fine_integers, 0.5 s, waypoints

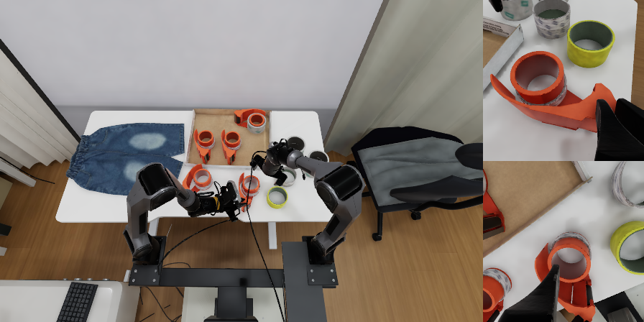R 274 -127 141, 11 10 -99, -58 -80 -14, 95. L 175 -33 91, 27 -75 -61, -94 -34 1, 12. Camera -163 -19 1061, 48 -1 -88, 0 -100 1
27445,-12685,14134,-28651,9339,-1091,9497,17493,-3288,9117,19952,-13904,9812,1181

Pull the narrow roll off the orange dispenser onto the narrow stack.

27199,-7985,11415,-23495,17557,2867,9460,17006,-3281,7931,19782,-13991,9846,1176
